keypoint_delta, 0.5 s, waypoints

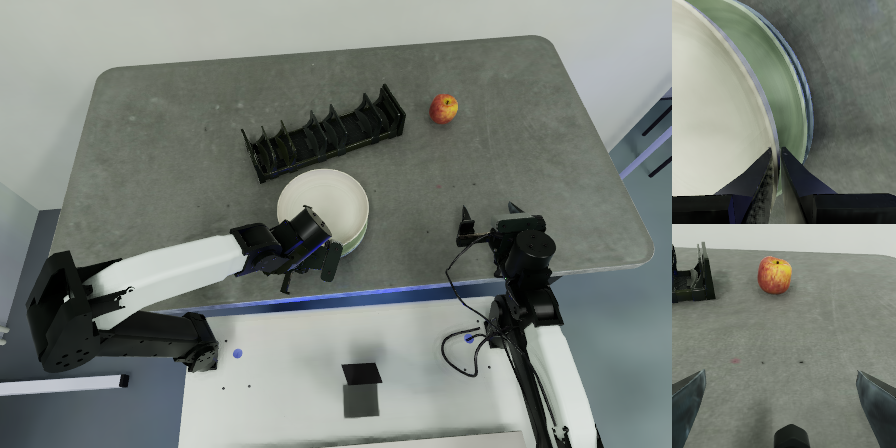R 310 730 417, -8 29 95, 100 -1 9, 94. L -72 748 340, 16 87 47, -30 49 -82, 4. Camera 831, -1 89 47, 100 1 0

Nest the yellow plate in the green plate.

R500500500 L508514506495503492492510486
